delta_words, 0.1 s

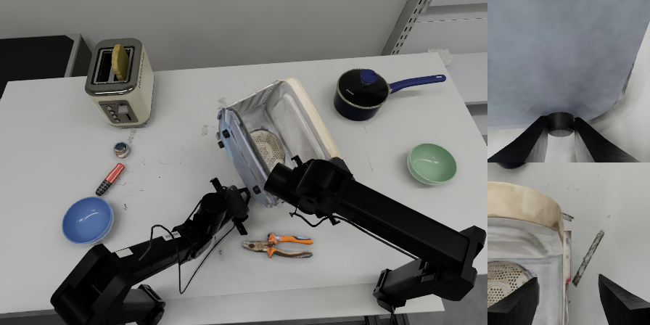R 166 682 300, 28 79 55, 49 37 -79, 51. L -11 805 326, 57 45 68, 46 51 -72, 21. Camera 857, -2 88 47, 100 2 0

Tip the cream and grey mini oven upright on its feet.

R left 10 down 9 near 5 tipleft 1 close 1 L up 2 near 13 cw 1 tipright 1 close 21
